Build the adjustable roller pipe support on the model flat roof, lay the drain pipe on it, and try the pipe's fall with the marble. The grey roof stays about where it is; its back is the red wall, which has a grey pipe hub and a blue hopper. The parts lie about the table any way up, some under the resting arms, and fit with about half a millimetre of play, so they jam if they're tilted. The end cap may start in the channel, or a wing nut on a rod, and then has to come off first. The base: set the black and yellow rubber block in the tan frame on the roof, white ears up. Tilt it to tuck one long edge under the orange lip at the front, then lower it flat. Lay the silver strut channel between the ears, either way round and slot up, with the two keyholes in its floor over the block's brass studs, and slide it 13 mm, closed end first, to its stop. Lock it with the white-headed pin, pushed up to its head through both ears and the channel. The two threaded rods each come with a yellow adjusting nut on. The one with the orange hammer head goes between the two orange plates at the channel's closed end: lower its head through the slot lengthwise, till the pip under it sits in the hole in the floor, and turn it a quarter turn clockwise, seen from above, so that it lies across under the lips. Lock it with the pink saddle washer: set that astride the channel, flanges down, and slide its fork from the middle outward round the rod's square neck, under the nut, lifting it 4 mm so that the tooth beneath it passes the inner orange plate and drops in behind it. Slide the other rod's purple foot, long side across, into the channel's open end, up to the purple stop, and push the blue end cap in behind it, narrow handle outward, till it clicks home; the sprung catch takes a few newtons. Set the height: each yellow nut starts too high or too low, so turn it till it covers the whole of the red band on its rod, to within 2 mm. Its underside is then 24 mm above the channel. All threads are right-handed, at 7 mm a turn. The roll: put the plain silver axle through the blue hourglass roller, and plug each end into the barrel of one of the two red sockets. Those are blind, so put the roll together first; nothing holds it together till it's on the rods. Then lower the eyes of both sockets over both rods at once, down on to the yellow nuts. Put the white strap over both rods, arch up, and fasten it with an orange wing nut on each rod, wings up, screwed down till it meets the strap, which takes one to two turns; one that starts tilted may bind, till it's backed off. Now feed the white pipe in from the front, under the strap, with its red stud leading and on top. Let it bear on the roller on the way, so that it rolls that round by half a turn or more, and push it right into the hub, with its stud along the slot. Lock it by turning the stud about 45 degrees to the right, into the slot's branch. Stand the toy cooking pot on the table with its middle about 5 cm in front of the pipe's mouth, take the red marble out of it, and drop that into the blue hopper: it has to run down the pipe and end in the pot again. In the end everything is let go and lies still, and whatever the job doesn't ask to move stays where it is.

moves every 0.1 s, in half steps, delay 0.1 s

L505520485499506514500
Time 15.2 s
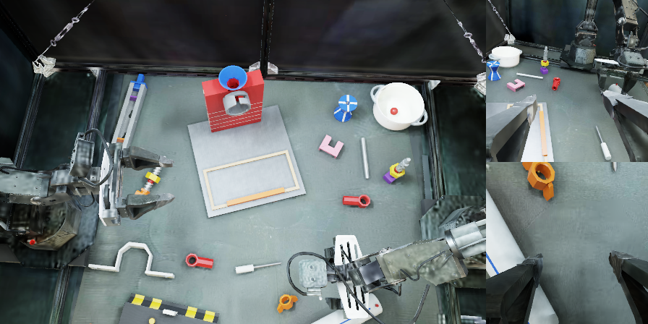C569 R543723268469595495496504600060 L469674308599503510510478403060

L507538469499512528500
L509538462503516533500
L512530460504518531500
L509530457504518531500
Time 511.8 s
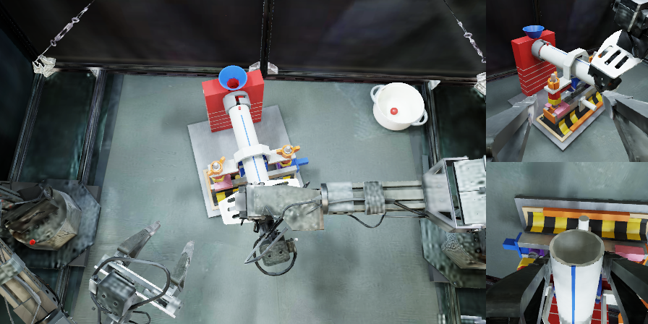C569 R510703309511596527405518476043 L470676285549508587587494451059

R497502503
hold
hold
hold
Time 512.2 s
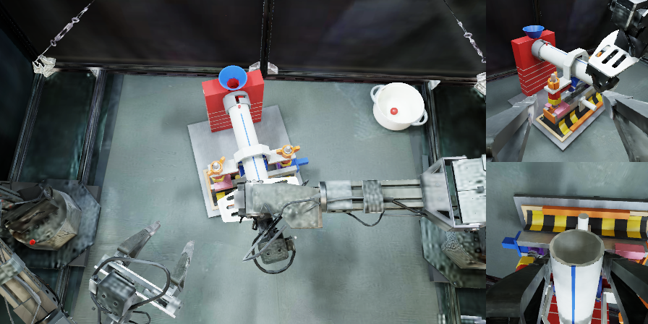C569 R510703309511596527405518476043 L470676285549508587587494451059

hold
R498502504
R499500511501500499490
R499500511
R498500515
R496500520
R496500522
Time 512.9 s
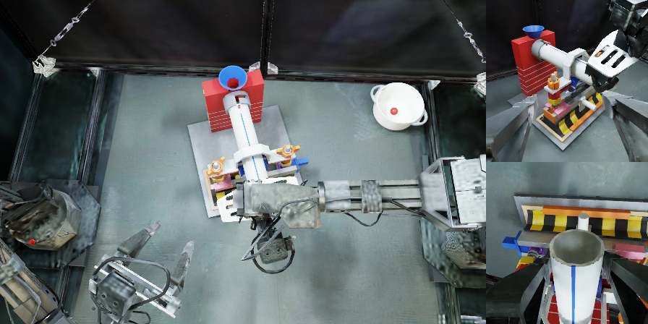C569 R509703309512595527405519476043 L470676285549508587587494451059

R494500527
R496500522
R496502517
R496502517
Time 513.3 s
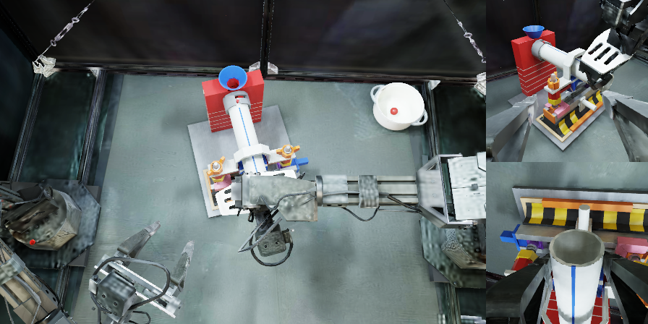C569 R509703313512595528405519476043 L470676285549508587587494451059

R496502517
R496500517
R496502517
R495500515
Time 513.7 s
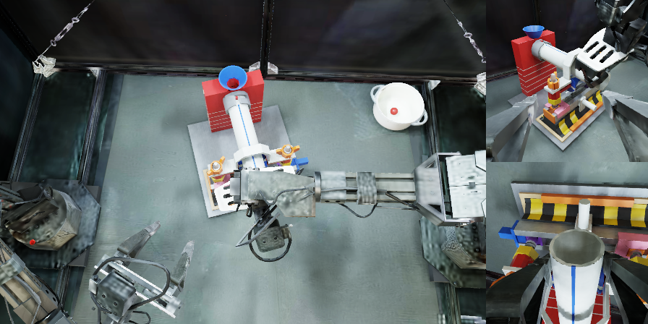C569 R508703315512595528405519476043 L470676285549508587587494451059

R497500511
R497502511
R497502511
R497502511
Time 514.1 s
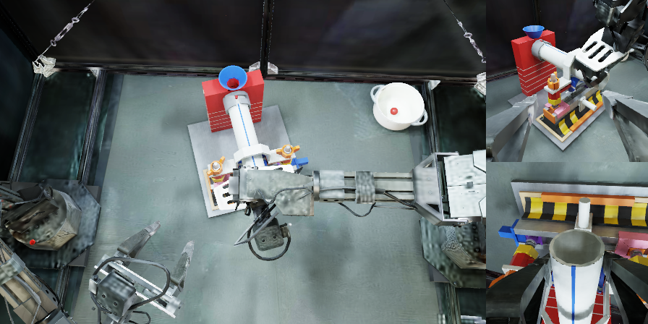C569 R508703315512595527405519476043 L470676285549508587587494451059

R497502511
R497500511
R497500511
R497502511
R501500507
R504498502500498500490
R492498500498496510490
R479500498499494520490
R481498503497496527490
R487498504496496531490
R496502504491496532490
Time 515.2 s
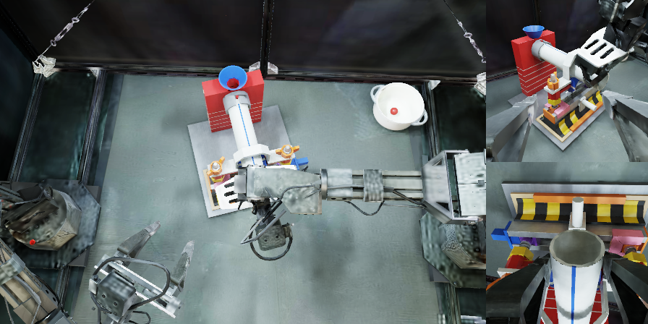C569 R507702314504597526404510475043 L470676285549508587587494451059

R501502501491498532490
R501504501491498535490
R499502501491498538490
R499502501491498541490
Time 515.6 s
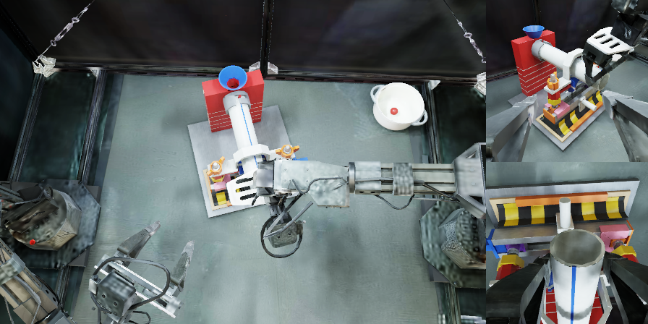C569 R507702314482596520404487474043 L470676285549508587587494451059

R499500501489498542490
R499502501488498540490
R497500500488498540490
R497498503491498543490
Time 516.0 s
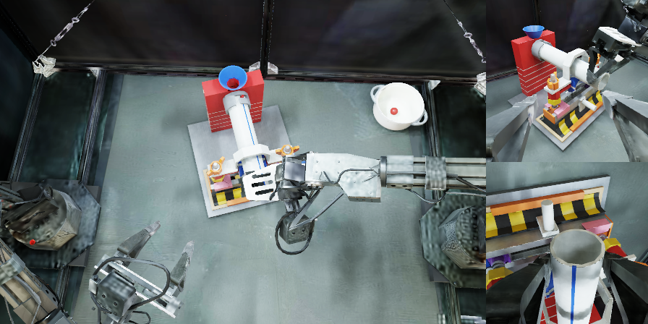C569 R506702314458590513411463473043 L470676285549508587587494451059

R496494504492498545490
R501498501493500534490
R508502500493502525490
R511504498494502517490
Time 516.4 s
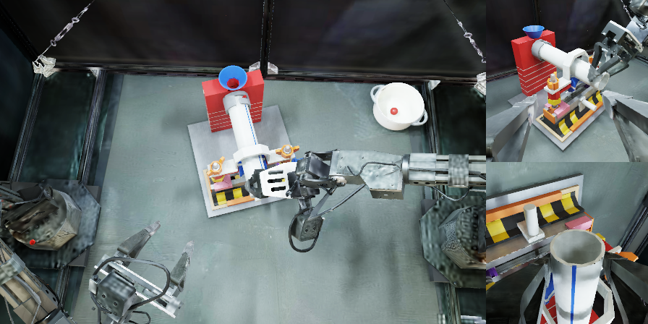C569 R506702314440580508421444474043 L470676285549508587587494451059

R506502500495502510490
R499502501496502504490
hold
hold
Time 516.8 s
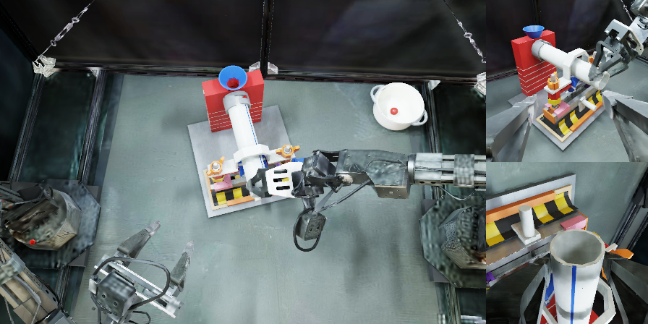C569 R506702314437577507424440475043 L470676285549508587587494451059

hold
R501504501
R501504501
R501504501
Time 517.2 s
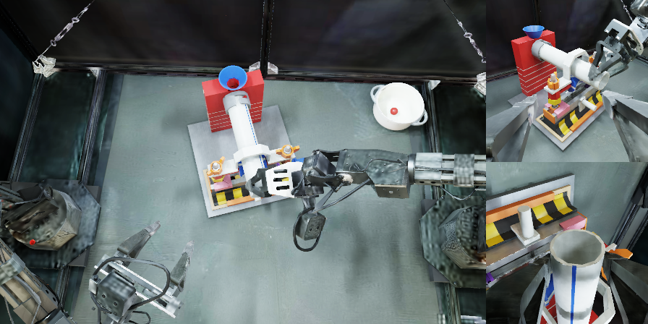C569 R506701314437577507424440475043 L470676285549508587587494451059

hold
R501504501
hold
R501502501500502500516
R501504501500502500516
R501502501500500500514
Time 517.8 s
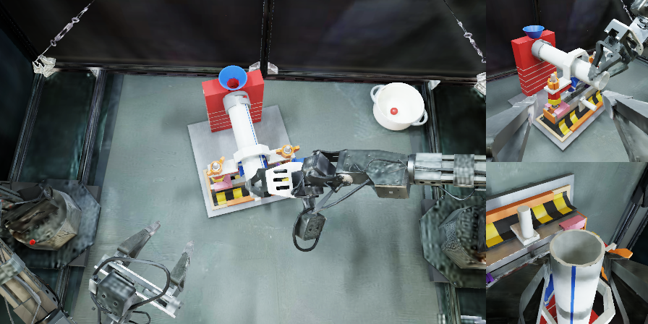C569 R506702315436577508424439476055 L470676285549508587587494451059

R502504496
R500500494
R502502493
R500500494
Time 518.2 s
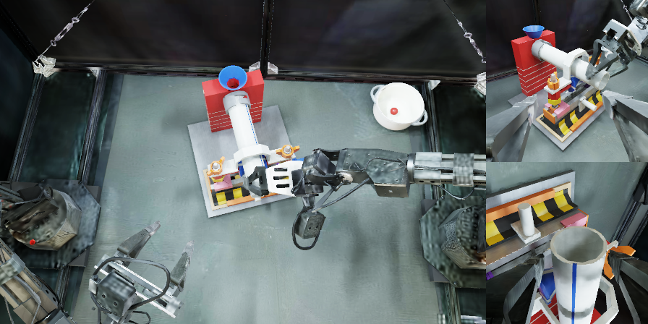C569 R506702315436577508424439476058 L470676285549508587587494451059

R519484491499498499500
R537468491499498496500
R544450492
R544444495
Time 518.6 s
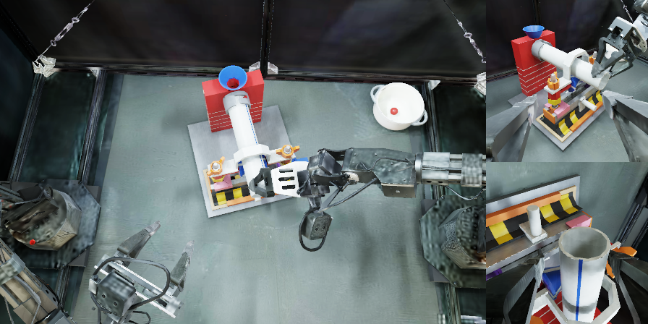C569 R511699313438578506423441475058 L470676285549508587587494451059

R546456509501504499500
R549466518500504494500
R555480537499506490496
R561486550499506487500
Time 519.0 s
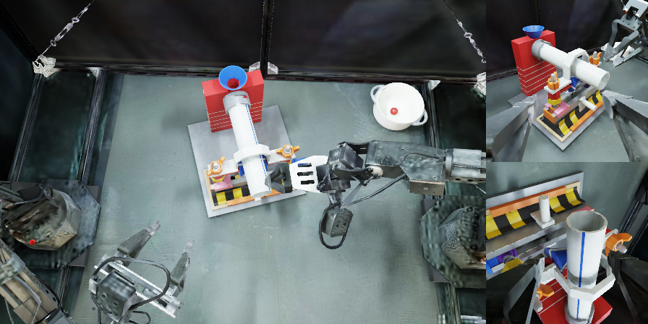C569 R518693314440580507421443476057 L470676285549508587587494451059

R552492545499506487500
R549492548499506487493
R550492552499504487493
R548490559501506489500
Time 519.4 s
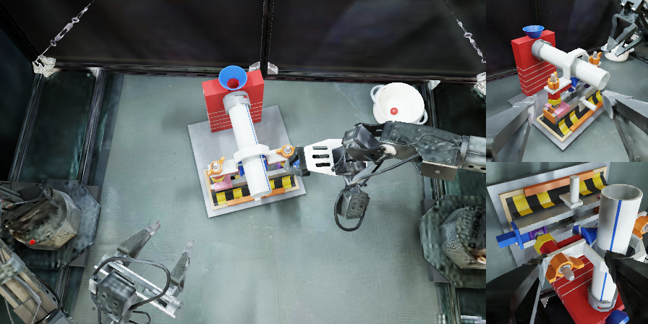C569 R529694324450586508415452479049 L470676285549508587587494451059

R547496560499506487494
R547506558499504484494
R545510556499504484500
R550514558498504483493
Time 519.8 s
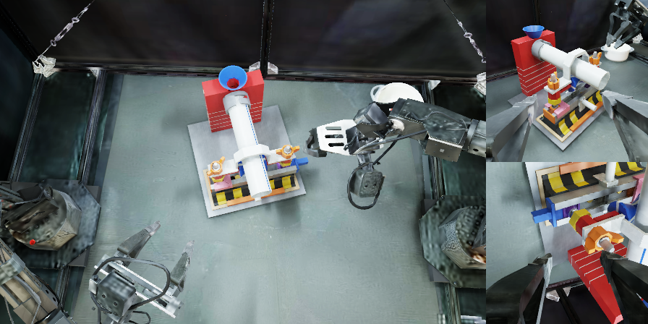C569 R538695333459591508410461481043 L470676285549508587587494451059

R551514559498504483494
R555514564498504483500
R556516562498504483494
R558518561497504481494
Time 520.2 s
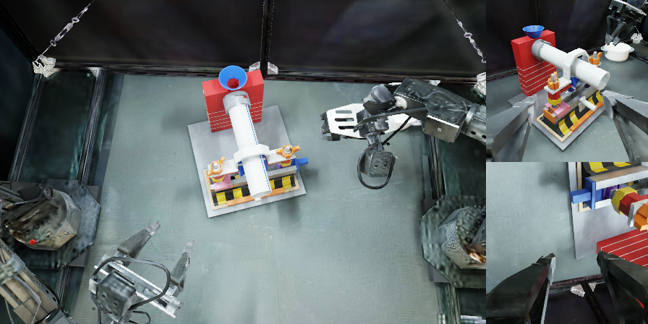C569 R547699342467594508406469483037 L470676285549508587587494451059

R554518556497504484500
R555518558497502484494
R558518558497502484495
R558520555497502484500
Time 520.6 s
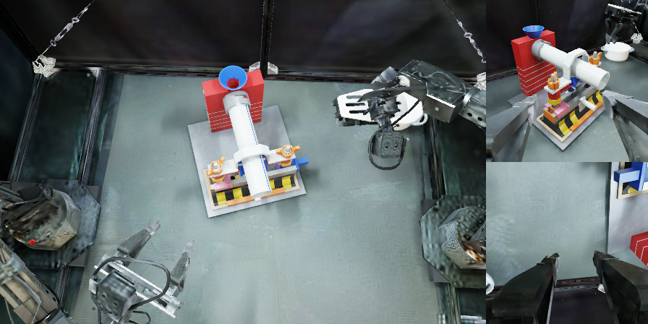C569 R558703352479598505403480486028 L470676285549508587587494451059

R558518555497502484500
R559520557497502484500
R558518555499502484500
R557518551498502486500
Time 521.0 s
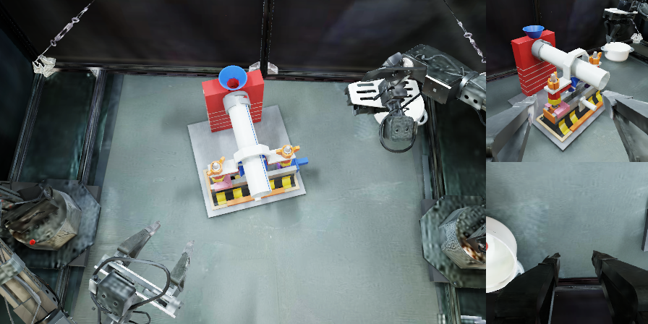C569 R569708361488599503401489487028 L470676285549508587587494451059

R551516548498500486500
R545512543498500489500
R538510536499500490500
R526504525500498494500
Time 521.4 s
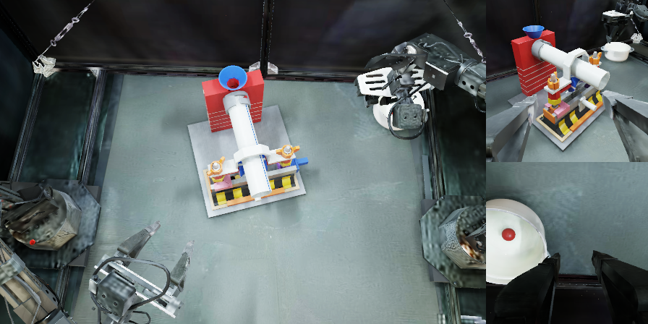C569 R577711368496600501401496488028 L470676285549508587587494451059

R520502522500498494500
R517502519
R517502519500500494500
R518502516
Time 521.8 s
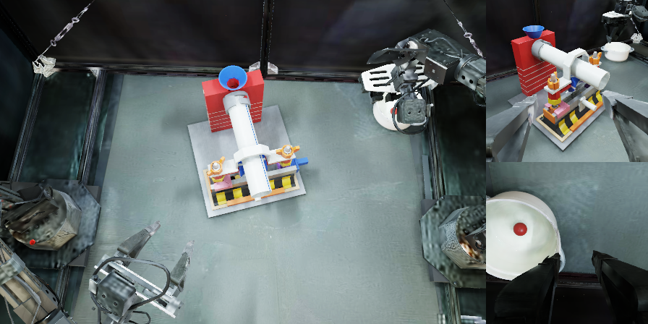C569 R580712370498600500401498488028 L470676285549508587587494451059

R516500515
R515500513500500497500
R515498516
R513498515500498497500
